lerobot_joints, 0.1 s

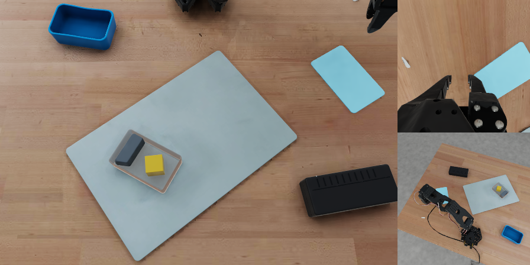R joints -76 45 -48 88 -80, 76 265 53, 2 6 -100, 99 -12 1, 20. Camera 407 -8 464, -34 0 -94, 0 100 0
{"j1.pos": -75.8, "j2.pos": 45.4, "j3.pos": -47.7, "j4.pos": 88.4, "j5.pos": -80.1, "grip.pos": 18}

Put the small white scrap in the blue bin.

{"j1.pos": -83.1, "j2.pos": 51.2, "j3.pos": -51.6, "j4.pos": 86.6, "j5.pos": -80.5, "grip.pos": 17}
